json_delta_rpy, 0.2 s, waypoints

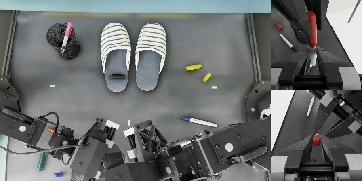R -177 -6 283, -14 54 -83, 93 36 8, 11. L -171 6 226, -29 -78 -55, -94 35 0, 10. Camera -159 -21 784, 28 1 -96, 2 -100 -1

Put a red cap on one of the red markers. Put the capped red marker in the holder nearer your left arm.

{"right": {"position": {"x": -1.0, "y": 0.0, "z": -12.9}, "rotation": {"roll": -1.1, "pitch": -0.1, "yaw": -0.3}, "grip": 0.00}, "left": {"position": {"x": 0.0, "y": -1.9, "z": 8.2}, "rotation": {"roll": -1.0, "pitch": 0.3, "yaw": -0.1}, "grip": 0.00}}
